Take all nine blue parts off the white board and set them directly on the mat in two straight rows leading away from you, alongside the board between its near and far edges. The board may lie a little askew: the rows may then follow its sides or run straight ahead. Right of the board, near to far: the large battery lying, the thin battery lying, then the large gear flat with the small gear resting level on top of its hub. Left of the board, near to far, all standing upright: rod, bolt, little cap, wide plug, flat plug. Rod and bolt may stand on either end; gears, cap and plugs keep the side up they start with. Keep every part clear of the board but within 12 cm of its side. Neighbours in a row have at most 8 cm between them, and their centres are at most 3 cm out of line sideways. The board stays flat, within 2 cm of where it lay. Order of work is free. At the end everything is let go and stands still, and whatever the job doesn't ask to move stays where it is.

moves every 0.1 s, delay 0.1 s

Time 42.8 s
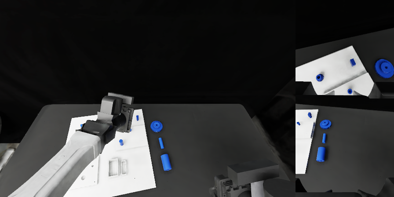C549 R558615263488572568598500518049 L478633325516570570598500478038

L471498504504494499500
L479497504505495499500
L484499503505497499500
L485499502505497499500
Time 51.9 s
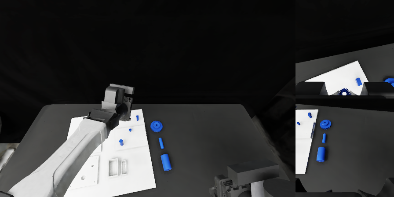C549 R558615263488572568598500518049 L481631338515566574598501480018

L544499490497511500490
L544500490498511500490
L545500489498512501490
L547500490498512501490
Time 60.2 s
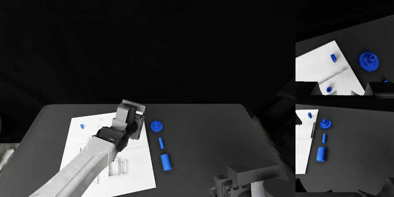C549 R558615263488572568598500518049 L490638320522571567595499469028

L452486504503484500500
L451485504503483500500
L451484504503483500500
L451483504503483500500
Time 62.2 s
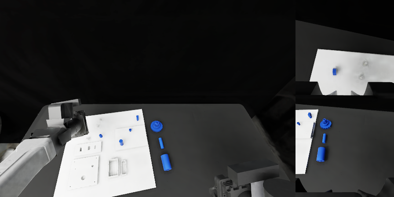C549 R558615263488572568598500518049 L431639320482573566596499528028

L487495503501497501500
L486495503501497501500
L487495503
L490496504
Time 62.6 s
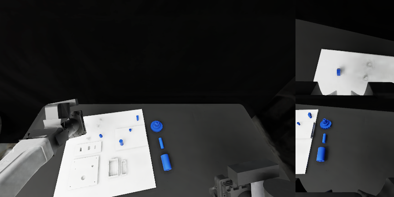C549 R558615263488572568598500518049 L428639320480573565595499530028

L493495504
L495495504
L495496504
L495496504
L495496504
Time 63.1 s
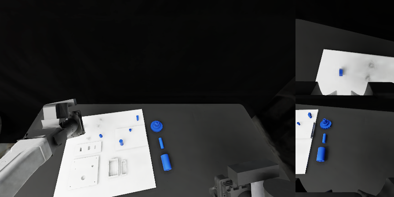C549 R558615263488572568598500518049 L427638320480573566595499530028

L496497503
L498500501
L499503499
L500503498
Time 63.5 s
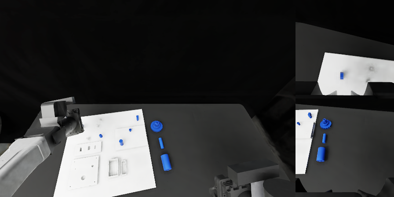C549 R558615263488572568598500518049 L426637321480572567595499530028

L500502498
hold
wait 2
L495508509
L491516520
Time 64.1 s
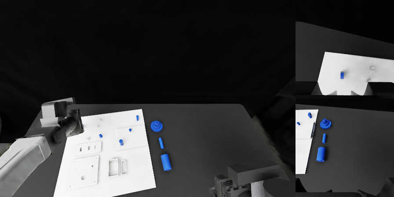C549 R558615263488572568598500518049 L426638321479572566595499531028

L488522526
L488525525500500501500
L492519518
L496511516503501501500
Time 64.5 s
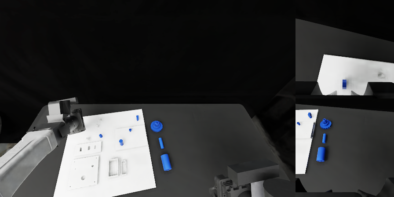C549 R558615263488572568598500518049 L423648327479575562595501531028

L498503514504501500500
L498499514505500500500
L499497512505500500500
L499496510505500500500
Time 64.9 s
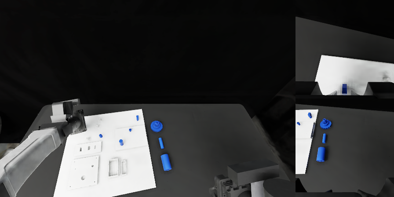C549 R558615263488572568598500518049 L422650328479575562595502531028

L499496508504500500500
L499496507504500500500
L500497507504500500500
L499497507504500500500
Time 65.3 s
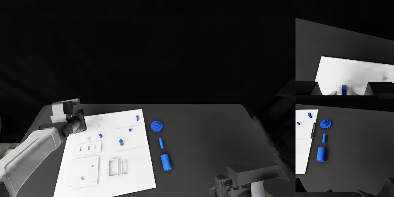C549 R558615263488572568598500518049 L422650329478574563595501531028

L500498505503500500472
L500500503501500500472
L501501500500500499486
L501502499500500499494
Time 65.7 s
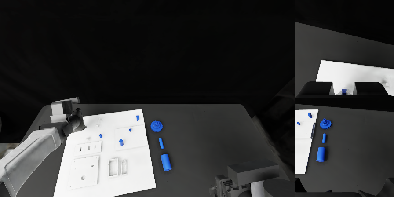C549 R558615263488572568598500518049 L422649331478572566595501531007

L501502499500500499494
L501502499500500499494
L501491498
L501480498
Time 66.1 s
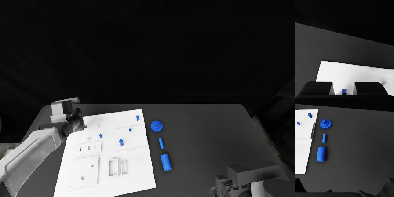C549 R558615263488572568598500518049 L422648331478572566595501531007

L495462498
L489443498
L489448499
L494462495
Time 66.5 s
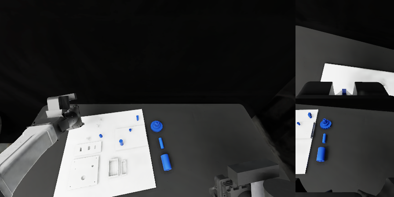C549 R558615263488572568598500518049 L419642332477572565595501532007

L502478491
L506486491498503500494
L506485493
L505484495
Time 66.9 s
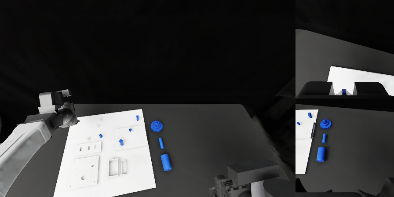C549 R558615263488572568598500518049 L417638331477573564594501533007

L504483497
L502485499
L501490501
L501498501
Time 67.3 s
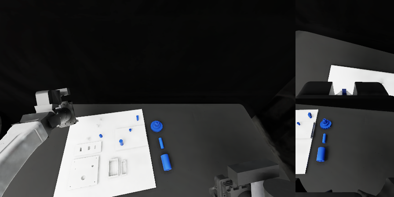C549 R558615263488572568598500518049 L418634330478572565595501532007

L501502501
L501503501
L501502501
L501502501
L501502501
L500502501
L500502501
L500502501
L500502501
L485502501499501500494
L470503501499502500493
L462504501499504500494
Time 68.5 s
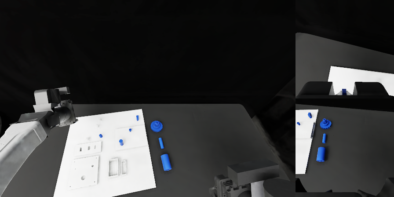C549 R558615263488572568598500518049 L418632331479572567595500530007

L451511497498504500494
L450517494496506499493
L454518494495508499494
L470516496496507499494
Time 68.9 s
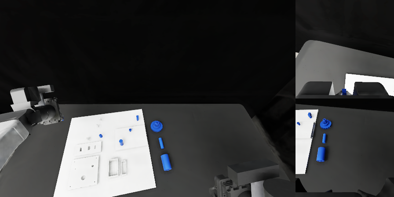C549 R558615263488572568598500518049 L402631331480570568596501528007

L476525496496507499493
L477535496497507498494
L478540498497507498494
L482544499497505499494
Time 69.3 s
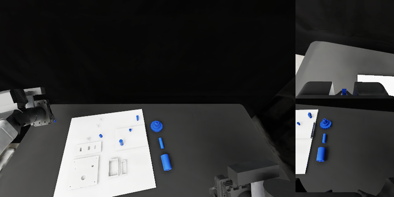C549 R558615263488572568598500518049 L393636330485572568598500521007

L485542500499503500494
L491534502
L495532501
L497530501
